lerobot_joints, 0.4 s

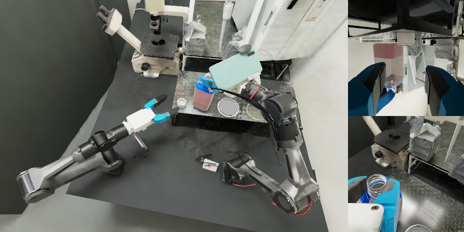R joints 30 48 -78 3 61 132, 271 -119 353, 73 41 -55, 49 -87 0, 36. L joints -46 29 -17 -1 6 -41, 224 24 227, 64 -76 -13, 77 64 0, 66. Camera -198 -4 907, 47 1 -88, 6 -100 2
{"right_j1.pos": 29.5, "right_j2.pos": 48.2, "right_j3.pos": -77.6, "right_j4.pos": 2.8, "right_j5.pos": 61.0, "right_j6.pos": 131.8, "right_grip.pos": 25, "left_j1.pos": -45.6, "left_j2.pos": 29.2, "left_j3.pos": -17.4, "left_j4.pos": -0.8, "left_j5.pos": 5.9, "left_j6.pos": -41.5, "left_grip.pos": 45}

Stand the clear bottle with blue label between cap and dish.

{"right_j1.pos": 29.9, "right_j2.pos": 42.7, "right_j3.pos": -68.2, "right_j4.pos": 3.0, "right_j5.pos": 56.0, "right_j6.pos": 131.9, "right_grip.pos": 0, "left_j1.pos": -45.6, "left_j2.pos": 29.2, "left_j3.pos": -17.4, "left_j4.pos": -0.8, "left_j5.pos": 5.9, "left_j6.pos": -41.5, "left_grip.pos": 45}
